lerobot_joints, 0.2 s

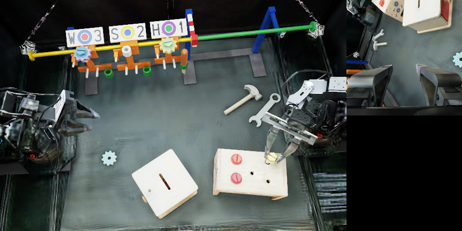R joints -23 -42 70 76 71 -114, -128 -259 187, -77 51 -37, -55 -83 0, 28. L joints -4 -62 53 0 47 62, -10 243 251, -7 -78 -62, -43 58 -69, 38. Camera -309 23 1003, 37 -1 -93, -6 -100 -2
{"right_j1.pos": -23.2, "right_j2.pos": -42.4, "right_j3.pos": 70.4, "right_j4.pos": 76.0, "right_j5.pos": 70.6, "right_j6.pos": -114.3, "right_grip.pos": 45, "left_j1.pos": -4.3, "left_j2.pos": -62.2, "left_j3.pos": 53.3, "left_j4.pos": -0.3, "left_j5.pos": 47.1, "left_j6.pos": 61.8, "left_grip.pos": 59}

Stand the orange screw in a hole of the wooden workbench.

{"right_j1.pos": -22.8, "right_j2.pos": -40.2, "right_j3.pos": 72.1, "right_j4.pos": 77.2, "right_j5.pos": 69.9, "right_j6.pos": -116.3, "right_grip.pos": 0, "left_j1.pos": -4.3, "left_j2.pos": -62.2, "left_j3.pos": 53.3, "left_j4.pos": -0.3, "left_j5.pos": 47.1, "left_j6.pos": 61.8, "left_grip.pos": 61}
